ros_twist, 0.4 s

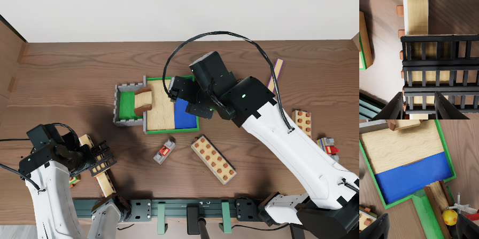R 330 4 264, 44 33 -84, 89 -29 35, 58. L 157 362 132, 14 10 -99, 52 -86 -1, 29. Camera 60 37 806, 34 2 -94, 0 -100 -2

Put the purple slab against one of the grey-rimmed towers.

right_twist: {linear: {x: 0.100, y: -0.051, z: 0.021}, angular: {x: 0.08, y: 0.00, z: -0.33}}
right_gripper: {position: 0.058}
left_twist: {linear: {x: 0.000, y: 0.000, z: 0.000}, angular: {x: 0.00, y: 0.00, z: 0.00}}
left_gripper: {position: 0.028}
